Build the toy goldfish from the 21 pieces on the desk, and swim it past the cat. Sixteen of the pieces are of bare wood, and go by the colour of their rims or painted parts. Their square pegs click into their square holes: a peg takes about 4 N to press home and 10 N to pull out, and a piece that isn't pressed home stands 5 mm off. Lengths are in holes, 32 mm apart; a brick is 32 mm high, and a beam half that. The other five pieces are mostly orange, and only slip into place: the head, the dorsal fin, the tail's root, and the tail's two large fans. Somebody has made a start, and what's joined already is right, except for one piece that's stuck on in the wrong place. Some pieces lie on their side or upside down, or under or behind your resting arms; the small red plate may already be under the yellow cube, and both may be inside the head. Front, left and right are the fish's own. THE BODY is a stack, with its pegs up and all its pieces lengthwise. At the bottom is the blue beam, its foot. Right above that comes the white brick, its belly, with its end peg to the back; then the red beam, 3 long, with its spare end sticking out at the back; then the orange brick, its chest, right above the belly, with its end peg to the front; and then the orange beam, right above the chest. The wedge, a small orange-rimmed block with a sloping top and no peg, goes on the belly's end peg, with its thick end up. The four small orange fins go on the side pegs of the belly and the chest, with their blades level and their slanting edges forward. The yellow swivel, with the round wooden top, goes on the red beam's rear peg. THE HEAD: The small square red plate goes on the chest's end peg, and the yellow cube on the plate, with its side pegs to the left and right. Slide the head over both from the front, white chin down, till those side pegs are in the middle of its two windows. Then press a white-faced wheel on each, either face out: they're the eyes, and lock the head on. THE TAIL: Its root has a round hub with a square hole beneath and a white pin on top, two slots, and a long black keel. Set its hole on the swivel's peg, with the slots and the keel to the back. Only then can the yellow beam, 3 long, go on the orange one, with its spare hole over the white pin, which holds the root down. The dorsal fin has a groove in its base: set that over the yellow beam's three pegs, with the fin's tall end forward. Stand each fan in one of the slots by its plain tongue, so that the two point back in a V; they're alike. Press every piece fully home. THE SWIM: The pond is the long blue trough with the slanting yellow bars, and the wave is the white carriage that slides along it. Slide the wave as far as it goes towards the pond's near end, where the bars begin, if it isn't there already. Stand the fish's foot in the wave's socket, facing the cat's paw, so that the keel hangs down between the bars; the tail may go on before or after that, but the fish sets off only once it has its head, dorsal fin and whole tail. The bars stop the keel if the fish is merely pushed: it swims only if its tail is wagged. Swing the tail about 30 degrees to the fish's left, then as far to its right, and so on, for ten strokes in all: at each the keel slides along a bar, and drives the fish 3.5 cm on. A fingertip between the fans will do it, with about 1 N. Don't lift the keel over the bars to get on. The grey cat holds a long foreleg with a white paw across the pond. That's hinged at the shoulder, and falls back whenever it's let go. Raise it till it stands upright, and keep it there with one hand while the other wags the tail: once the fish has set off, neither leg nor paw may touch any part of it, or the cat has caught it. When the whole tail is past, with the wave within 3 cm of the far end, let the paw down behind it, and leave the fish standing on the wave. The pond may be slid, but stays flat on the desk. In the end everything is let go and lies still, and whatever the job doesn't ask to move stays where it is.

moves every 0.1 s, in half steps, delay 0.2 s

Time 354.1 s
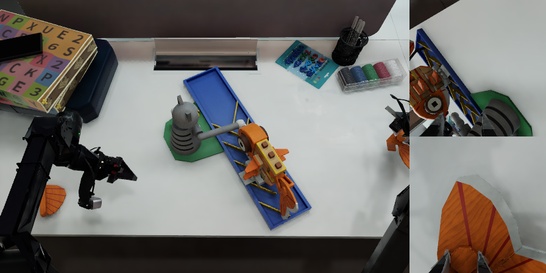C562 R635717365515597521564507423021 L453694327568573494433565535028

R441474511504514508490 L532512501497506490500
R434464513508516507490 L536516500498508489500
R455474512507510505490 L523510500498504493500
R457478508504510506490 L527510501497506490500
R447478505504514508490 L535514502496508488500
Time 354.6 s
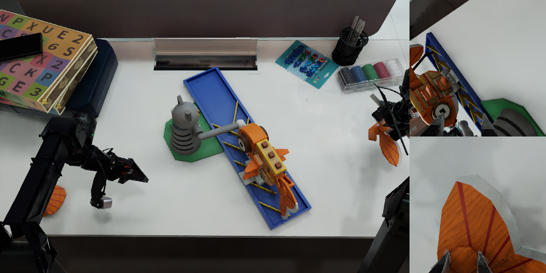C562 R619709369512596525556514418021 L460698327572568488440570538028

R430468507506514508490 L546518502497510486500
R451476506504508506490 L531508503500506489500
R458478500504510506490 L530508500497506490500
R449474499504514508490 L535514498496508488500
R430466500506514508490 L544518497497510486500
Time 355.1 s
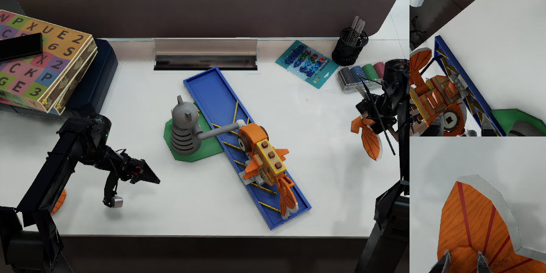C562 R607703371510596528550519416021 L466701327575563482446575539028

R451478501504510506490 L528508499500506489500
R457480495504512506490 L525506501499506491500
R450476493504514508490 L530510500497508490500
R432468493505514510490 L537514498496508488500
R453480496504508508490 L524506498499504491500
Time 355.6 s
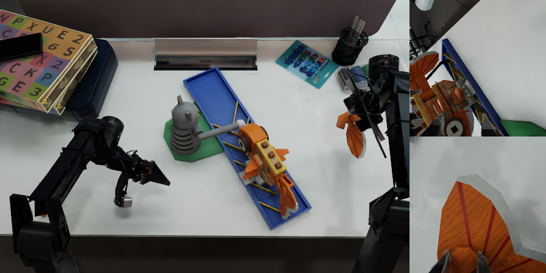C562 R595697371507595530541525412021 L473705327578557476454580539028

R458478492504510508490 L521504501499504491500
R447474487503514510490 L525508501497506490500
R429468485504514512490 L530510498495508490500
R455480490502510507490 L522504497498504493500
R460480488502512507490 L509498499
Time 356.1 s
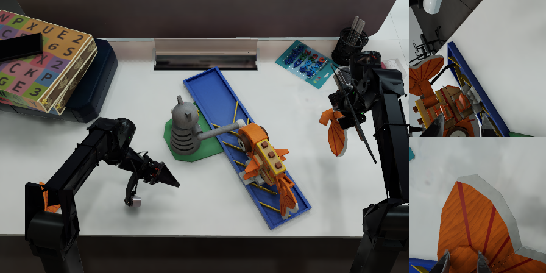C562 R581691369503594533532530410021 L479708327580552470460583539028

R451476483503514510490 L502496501
R433468478504514512490 L503494499
R456480486501510509490 L503494499
R460484481501510509490 L503496499
R451478476500512511490 L502496501
